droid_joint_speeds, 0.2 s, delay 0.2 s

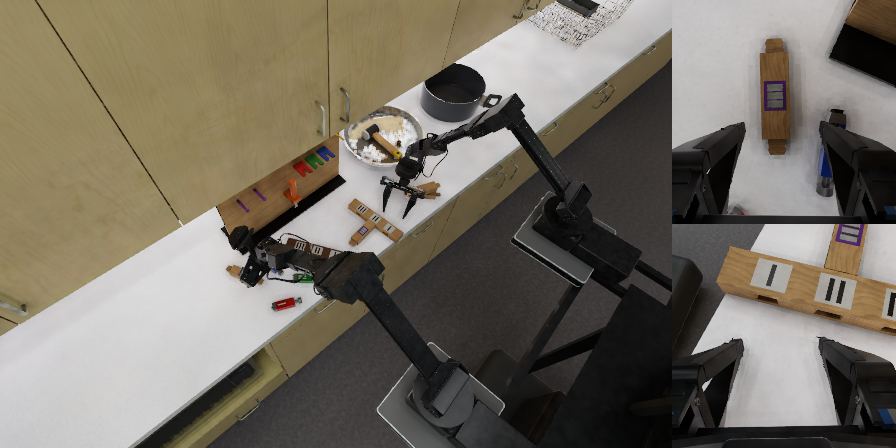R joints 2 59 -4 -130 -63 39, 418 -144 22, -20 68 -71, 96 29 0, 64. L joints 0 51 -11 29 22 -41, 596 326 67, 48 18 -86, 29 -96 -3, 63. Camera 85 525 1132, 35 -39 -86, -75 -67 0

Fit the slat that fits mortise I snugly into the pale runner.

[0.00, 0.00, 0.00, 0.00, 0.00, 0.00, 0.00, 0.02, 0.01, -0.01, 0.03, 0.00, -0.05, 0.02]
